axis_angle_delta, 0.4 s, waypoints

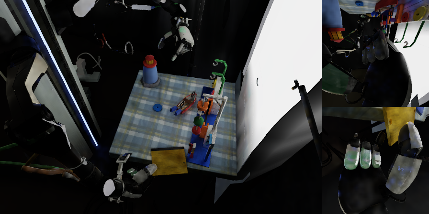R 415 -278 4, 91 41 -1, 1 0 100, 37, tips 49 109 70, 59 53 81, 27 85 -4, 45 78 -12, 57 81 -32. L 358 262 144, -68 -72 -16, 72 -69 3, 90, tips 31 -132 75, 36 -17 85, 18 -76 6, 34 -76 -8, 48 -75 -21. Camera 505 -573 815, -13 59 -79, 98 21 0

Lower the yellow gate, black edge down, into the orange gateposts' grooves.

right position: 0.8 1.9 -0.1; rotation: -0.02 -0.03 1.00 1.0; gripper: 3.4; thumb: 0.0 0.0 0.0; index: 0.0 -0.1 0.0; ring: 0.0 0.0 0.0
left gripper: 9.5; thumb: 0.0 0.0 0.0; index: 0.0 -0.1 0.0
